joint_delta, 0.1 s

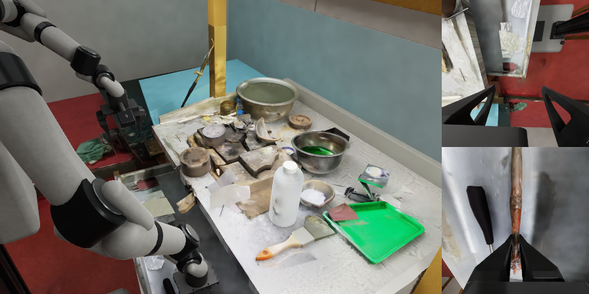R joints -36 48 -78 -77 -3 20 -37, 322 -277 17, -8 5 -100, 100 -4 -8, 12. L joints -55 72 -75 -141 -7 58 -57, 303 173 289, 0 -1 -100, -100 2 0, 89. Camera 149 -741 839, 39 72 -57, 88 -48 0

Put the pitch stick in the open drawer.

R498494505508497496495488 L500500500500500500500501
